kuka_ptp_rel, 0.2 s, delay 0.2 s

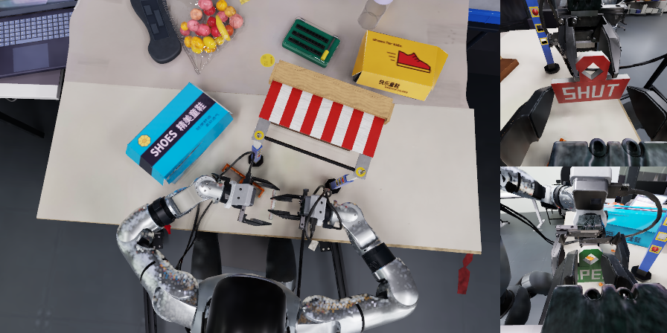R joints -40 -72 49 -16 67 -9 50, 228 -27 122, 0 99 -11, 100 0 -2, 26. L joints -44 55 -44 -17 -51 14 -49, 226 -23 89, -7 -96 -28, -100 8 -2, 83. Camera 154 24 919, 19 3 -98, 17 -99 1

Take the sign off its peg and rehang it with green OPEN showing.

R: PTP_REL {A1 1.69, A2 -1.38, A3 -0.59, A4 -1.84, A5 0.13, A6 -0.31, A7 -3.38}
R: GRIP(14.8)
L: PTP_REL {A1 8.25, A2 6.64, A3 4.31, A4 -2.45, A5 -0.77, A6 -7.18, A7 0.83}
L: GRIP(83.2)
